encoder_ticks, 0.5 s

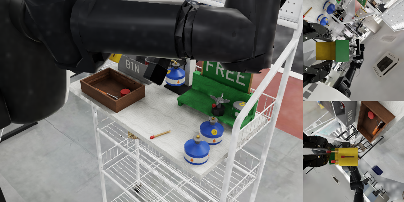R joints 69 -108 -53 -129 67 -10 -24, 348 -18 322, 10 96 -26, -72 25 64, 7. L joints -33 58 -59 -109 87 17 -56, 305 -5 294, -14 -97 20, -73 24 64, 52. Camera -295 -693 720, 61 55 -57, 67 -75 0
2830,825,1441,583,2816,1936,1778,7,1667,2704,1378,802,3033,2242,1415,52

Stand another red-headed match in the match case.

2839,834,1448,571,2831,1945,1780,0,1667,2704,1378,802,3033,2242,1415,11
